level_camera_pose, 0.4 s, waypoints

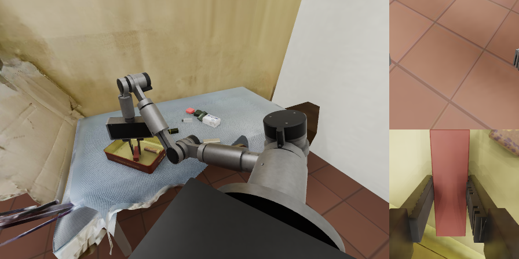R -251 508 540, -7 100 6, 98 6 18, 21. L -639 764 -131, -63 69 36, 50 1 86, 92. Base. Head -59 35. Camera 536, 0 58 81, 100 0 0
R437627385493600506598506518021 L340691217437569536550501586092 B500500500 E500500

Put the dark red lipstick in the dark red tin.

R437628385494600505598505518035 E501500
